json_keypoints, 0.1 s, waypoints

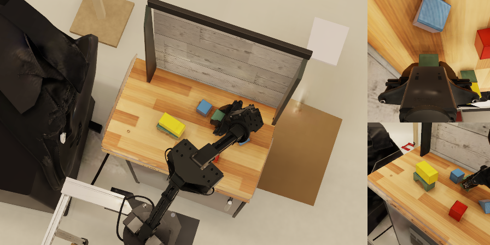R 328 -71 37, 12 48 -87, -96 27 1, 29. Camera -69 -110 1442, 25 8 -97, 31 -95 0
{"arm": {"points": [313.7, -128.5, 141.7, 351.8, -77.3, 37.2, 304.7, -64.3, 37.8]}}

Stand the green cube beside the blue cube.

{"arm": {"points": [313.5, -130.9, 142.1, 339.7, -75.9, 38.2, 320.5, -70.3, 38.2]}}
